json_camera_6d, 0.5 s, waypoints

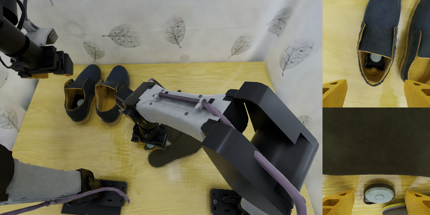R -37 123 548, -2 61 79, 97 21 -14, 54. L -306 -100 457, -1 24 97, 99 -9 4, 60. Camera 562, -4 -41 -91
{"right": {"position": [-0.037, 0.123, 0.548], "rotation": [0.248, -0.761, 0.599, 0.969, 0.208, -0.137], "gripper": 0.054}, "left": {"position": [-0.306, -0.100, 0.457], "rotation": [-0.099, -0.967, 0.235, 0.995, -0.093, 0.037], "gripper": 0.060}}

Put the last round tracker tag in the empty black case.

{"right": {"position": [-0.036, 0.125, 0.548], "rotation": [0.254, -0.759, 0.599, 0.967, 0.212, -0.142], "gripper": 0.028}, "left": {"position": [-0.306, -0.100, 0.457], "rotation": [-0.100, -0.967, 0.233, 0.995, -0.094, 0.037], "gripper": 0.059}}
